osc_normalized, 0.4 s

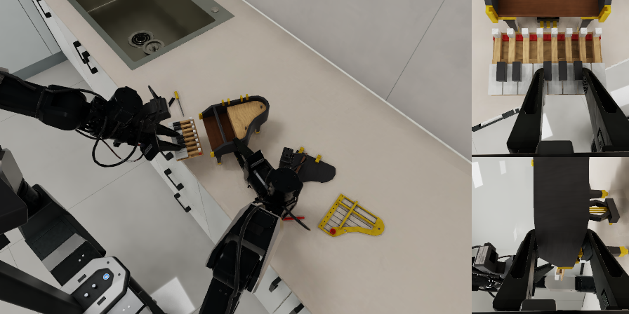R 431 -107 84, 32 95 1, 1 1 -100, 40. L 345 15 96, 63 -43 -65, -56 -83 0, 35. Camera 96 -385 750, 40 33 -85, 63 -77 -1

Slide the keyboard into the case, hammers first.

[0.000, 0.000, 0.000, 0.000, 0.000, 0.000, 1.00, 0.038, -0.036, 0.005, 0.000, 0.000, 0.000, 1.00]
